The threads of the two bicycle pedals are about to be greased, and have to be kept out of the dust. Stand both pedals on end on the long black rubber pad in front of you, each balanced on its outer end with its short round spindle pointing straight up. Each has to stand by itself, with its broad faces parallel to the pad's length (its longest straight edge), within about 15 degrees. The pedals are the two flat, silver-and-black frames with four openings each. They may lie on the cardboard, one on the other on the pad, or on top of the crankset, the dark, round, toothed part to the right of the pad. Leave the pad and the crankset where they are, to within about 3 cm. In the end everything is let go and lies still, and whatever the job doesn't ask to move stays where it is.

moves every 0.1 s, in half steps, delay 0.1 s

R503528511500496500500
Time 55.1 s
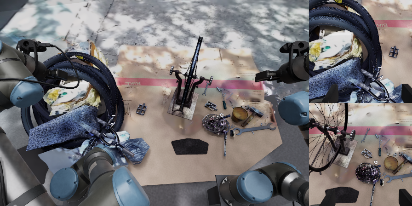C556 R618636369499587549600502500087 L397638370502588548600498500088

R507554524501492501500
R512598542503486503500
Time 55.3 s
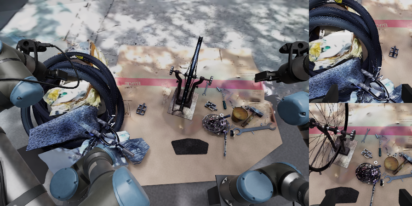C556 R618639370498587549600502501087 L397638370502588548600498500088

R515616551503482503500
R517636558501478504500
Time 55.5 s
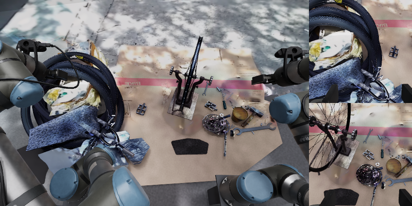C556 R619647374495587550600503506087 L397638370502588548600498500088

R518638559503478503500
R519640560503478503500
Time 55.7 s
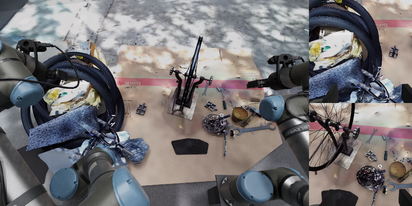C556 R621660380490586550599504513087 L397638370502588548600498500088

R518640559503480503500
R519640560504480504500
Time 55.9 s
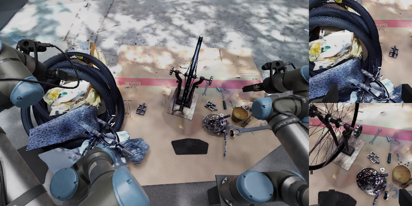C556 R623675386485585550598504521087 L397638370502588548600498500088

R518642559504480504500
R519642560506478503500
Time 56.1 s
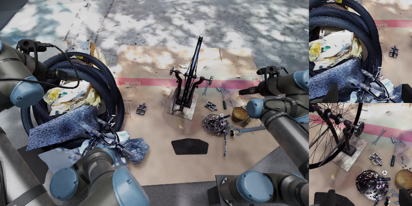C556 R624685390482585550597505525087 L397638370502588548600498500088

R518640559506478503500
R518642559506478503500
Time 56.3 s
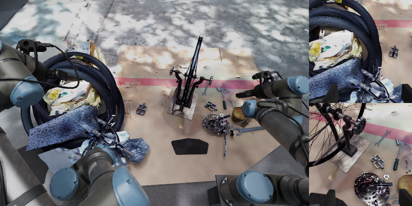C556 R626697396478584550595506532087 L397638370502588548600498500088

R518640559504480504500
R518642559504480504500
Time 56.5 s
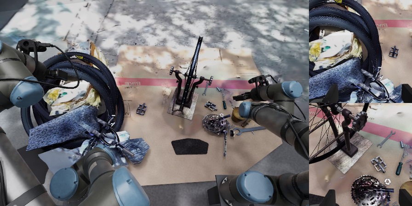C556 R627710401474582550592506539087 L397638370502588548600498500088

R518640562507480504500
R517640561509478503500
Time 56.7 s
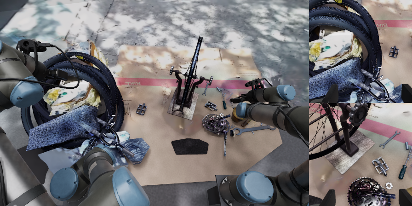C556 R629723407470581549589507544087 L397638370502588548600498500088

R518640562509480503500
R519640560507480504500
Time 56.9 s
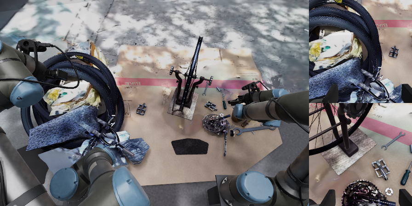C556 R631738413464579549585506552087 L397638370502588548600498500088

R519640560509480506500
R518640559510480504500
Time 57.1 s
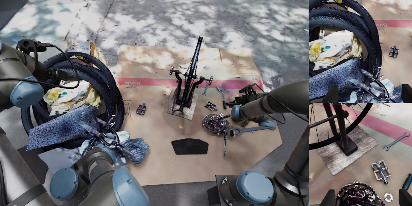C556 R632748418461578549583506556087 L397638370502588548600498500088

R518640559510480504500
R518642559509480503500
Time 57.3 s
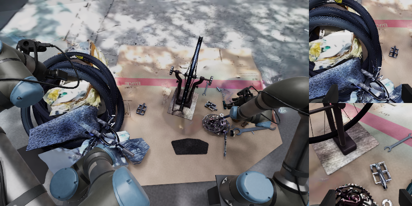C556 R634760423457576549579505561087 L397638370502588548600498500088

R519640560510480504500
R518640556510482504500
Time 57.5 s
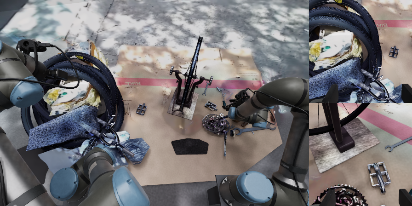C556 R636776430452574548574504567087 L397638370502588548600498500088

R518636556510482504500
R516620549509484503500
